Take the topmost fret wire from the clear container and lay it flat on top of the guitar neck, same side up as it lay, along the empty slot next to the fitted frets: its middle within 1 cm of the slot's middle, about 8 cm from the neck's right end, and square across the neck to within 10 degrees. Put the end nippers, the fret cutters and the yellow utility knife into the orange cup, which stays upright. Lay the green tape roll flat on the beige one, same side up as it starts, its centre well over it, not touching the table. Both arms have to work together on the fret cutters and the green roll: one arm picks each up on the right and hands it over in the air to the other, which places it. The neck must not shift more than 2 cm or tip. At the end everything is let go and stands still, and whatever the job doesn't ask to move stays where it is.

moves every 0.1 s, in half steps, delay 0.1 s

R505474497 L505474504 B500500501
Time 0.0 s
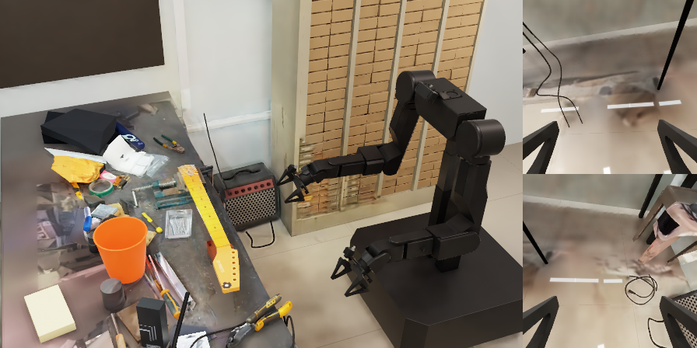C534 R523865752416552483471484594099e634842793 L567865619423552464466514593099e681843652

R515456499499500496500 L507450504503500499500
R519410494497498497489 L509408511504500501491
R523386493496496499489 L513386513502500501491
R522370497497496503487 L511368512501500504489
R520372503497498501494 L513366506500500506495
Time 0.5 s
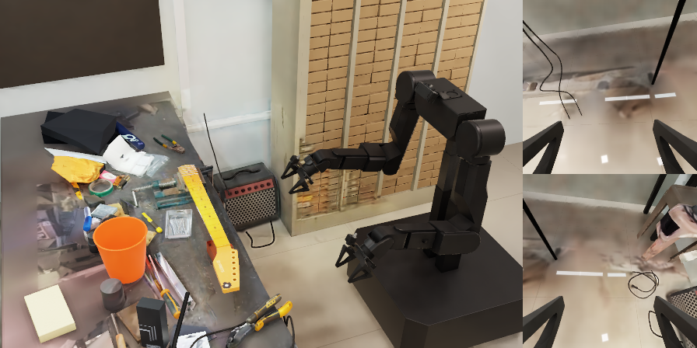C534 R528851750421558481468487594087e633842793 L571851624427559467467512594089e680843652

R516368501497498501489 L509362503500500506491
R515362499497498503493 L508360501500500506494
R516364501497498503489 L508360503499500508490
R519370500497498503493 L511362504500498506494
R516368501499498504489 L513364506500498506490
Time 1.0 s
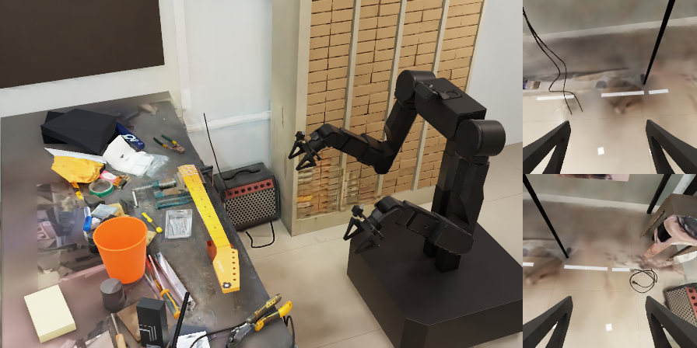C534 R534824748425563479465490593069e623838795 L575824628429563470468509594074e673839645

R520370498497498501493 L511364506500500506494
R519370500497500501490 L513368506500500506491
R523376501509494505493 L516370503486504497494
R529384508516492501489e332162667 L526376504488502492490e447084231
R535382501511492498493e383190585 L538374506496498488494e445100332
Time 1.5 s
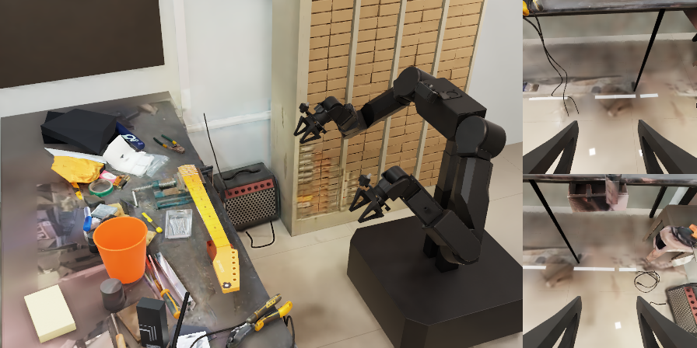C534 R538795747428564475465497594052e593806818 L576796632426562474468501595058e662809610

R535378503509494497490e430236538 L552368490496492486491e469130399
R529374508508496501493e471288516 L558354473493486489494e499174447
R528384497504496501489 L551350481496488492490e518234483
R527390494501496498493 L539352496497492497494e529290508
R527392496499496496490 L525354502496496505491e535342516
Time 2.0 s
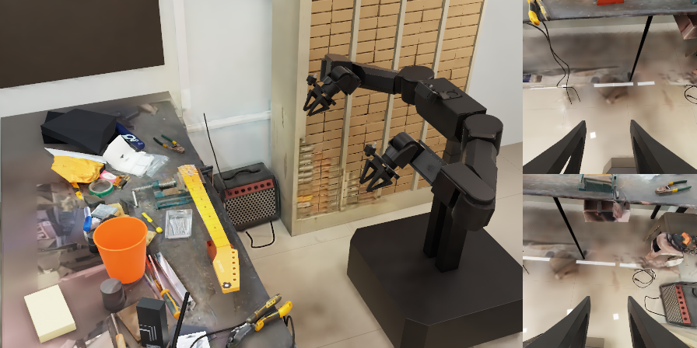C534 R546766746433569474460496592034e578750827 L583769635433570476468502595042e655747592

R522382499498500499493 L518376510499500502494
R517386499498500499489 L513382511501498503490
R514384496498500499493 L509378510503496503494
R511406491497500497492e534416494 L503388509500498506493
R508420488499500497500 L501412504
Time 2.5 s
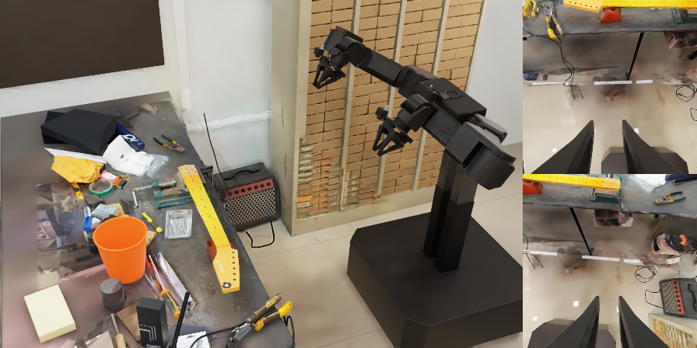C534 R552742746436572472458499591018e585725828 L589744638435572477467501595028e663719596

R502460494 L498456499
R496486492 L496478499
R498502493 L496492499
R500504494 L496492499
R500504494 L496492501
R500504494 L496492499
R499504496 L497492501
